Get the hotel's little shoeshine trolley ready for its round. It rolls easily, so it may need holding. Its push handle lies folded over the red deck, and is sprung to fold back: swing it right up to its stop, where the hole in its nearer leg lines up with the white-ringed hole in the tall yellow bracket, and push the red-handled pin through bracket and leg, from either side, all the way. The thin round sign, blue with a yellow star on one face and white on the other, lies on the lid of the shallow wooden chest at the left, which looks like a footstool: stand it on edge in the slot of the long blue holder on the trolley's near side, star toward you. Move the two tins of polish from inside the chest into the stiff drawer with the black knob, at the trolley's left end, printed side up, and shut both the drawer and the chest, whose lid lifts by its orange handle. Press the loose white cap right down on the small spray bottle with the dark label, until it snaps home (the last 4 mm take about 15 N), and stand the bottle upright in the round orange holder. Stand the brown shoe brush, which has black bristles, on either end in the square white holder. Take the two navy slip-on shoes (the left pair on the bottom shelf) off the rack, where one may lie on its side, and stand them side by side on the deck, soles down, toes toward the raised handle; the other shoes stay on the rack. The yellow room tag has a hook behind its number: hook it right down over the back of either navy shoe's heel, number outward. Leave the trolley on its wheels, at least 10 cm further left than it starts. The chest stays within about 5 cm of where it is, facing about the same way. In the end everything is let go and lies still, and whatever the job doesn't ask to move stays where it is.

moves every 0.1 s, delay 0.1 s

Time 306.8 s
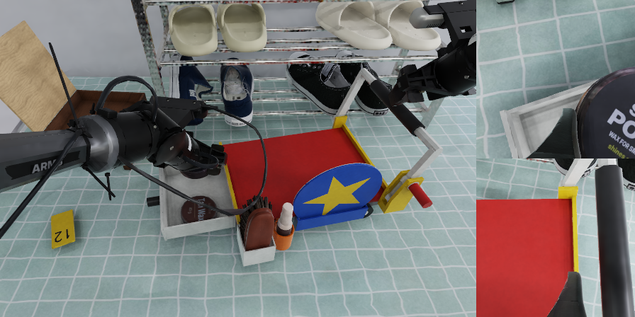C546 R570573357489582555598499521061 L477610355509583555598501482074

R500502501
R500502501
R500502502
R500502501
R500502501
R499502502
R499502502
R500502501
R500502502 L500501499
R500502502 L501502498
R499502501 L501502498
R500502501
R500502501
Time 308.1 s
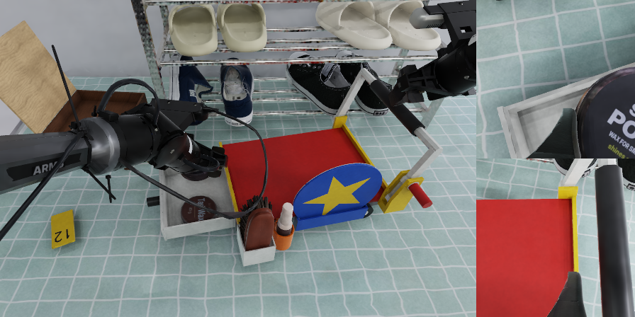C546 R570573357489583555598499521061 L478611354509583555598501482074

R500502501
R500502502 L500505500
R500501502 L500511500
R499501501 L500516501
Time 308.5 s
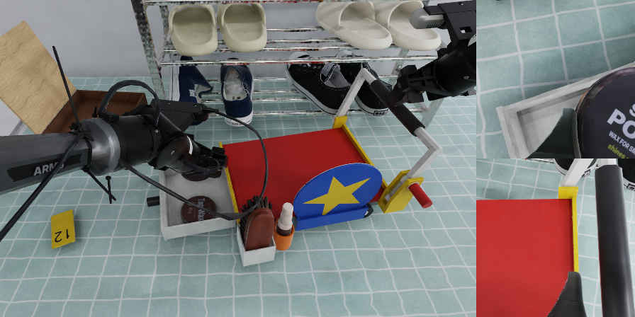C546 R570574357489582556598499521061 L478612354509583555598501482074

L500519501
L500517501
L500515502
L499513502
